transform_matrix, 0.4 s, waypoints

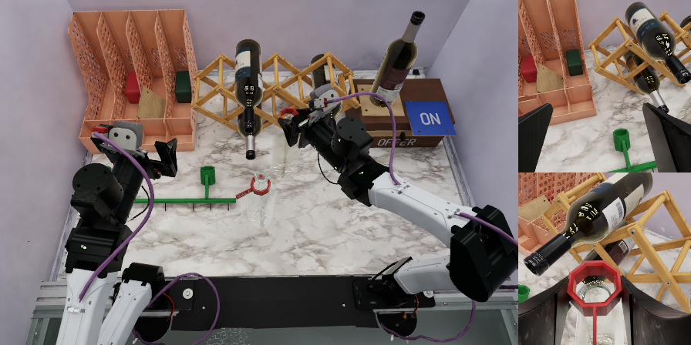R 365 -36 265, 81 59 0, 59 -81 -1, 44. L 249 256 339, 98 -20 0, -20 -98 0, 86. Camera -170 42 941, 49 -1 -87, -1 -100 0
right matrix: 0.010 0.588 0.809 0.365 -0.010 -0.809 0.588 -0.036 1.000 -0.014 -0.003 0.265; gripper: 0.044
left matrix: -0.001 -0.198 0.980 0.249 -0.001 -0.980 -0.198 0.256 1.000 -0.002 0.001 0.339; gripper: 0.086

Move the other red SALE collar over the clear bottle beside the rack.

right matrix: 0.013 0.590 0.808 0.365 -0.008 -0.808 0.590 -0.036 1.000 -0.014 -0.006 0.235; gripper: 0.000
left matrix: 0.000 -0.194 0.981 0.249 0.002 -0.981 -0.194 0.255 1.000 0.002 0.000 0.339
